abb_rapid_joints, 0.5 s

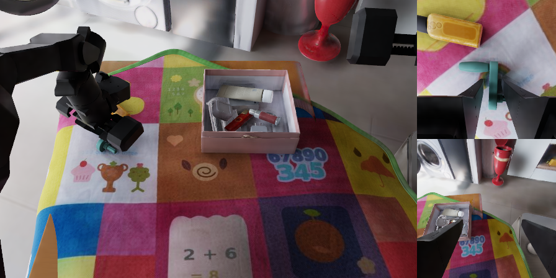R joints -10 70 75 -43 -1 -1, 351 -290 303, 78 -12 -61, -15 -99 0, 86. L joints -5 127 97 -53 4 32, 446 182 19, 11 -9 -99, -60 -80 0, 27. Camera -18 -5 572, 63 -3 -78, -5 -100 0
T_ROB_R: MoveAbsJ [-9.7,69.8,75.5,-43.4,-0.8,-0.8], vmax, fine, tool0;
T_ROB_R: g_MoveTo 85.9;
T_ROB_L: MoveAbsJ [-4.6,127.3,96.6,-52.7,4.2,32.2], vmax, fine, tool0;
T_ROB_L: g_MoveTo 26.8;

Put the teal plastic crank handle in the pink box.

T_ROB_R: g_MoveTo 85.5;
T_ROB_L: MoveAbsJ [-4.6,127.4,96.3,-52.2,4.2,32.4], vmax, fine, tool0;
T_ROB_L: g_MoveTo 0.0;
